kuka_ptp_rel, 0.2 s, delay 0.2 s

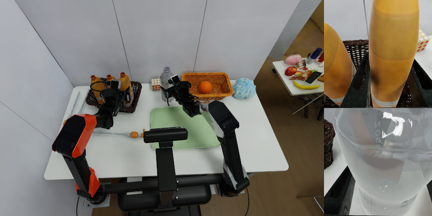R joints 30 125 -74 -40 0 -1, 506 -48 140, 85 48 -22, 49 -87 0, 73. L joints -20 104 -51 -45 5 -1, 464 182 180, 95 -23 -22, -24 -97 0, 37. Camera -131 -7 863, 56 0 -83, -4 -100 -2

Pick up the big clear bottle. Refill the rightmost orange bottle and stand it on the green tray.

R: PTP_REL {A1 0.01, A2 -0.50, A3 -2.25, A4 2.94, A5 -0.01, A6 -0.02}
R: GRIP(32.6)
L: PTP_REL {A1 -0.11, A2 -0.56, A3 -2.69, A4 3.02, A5 0.43, A6 0.09}
L: GRIP(0.0)
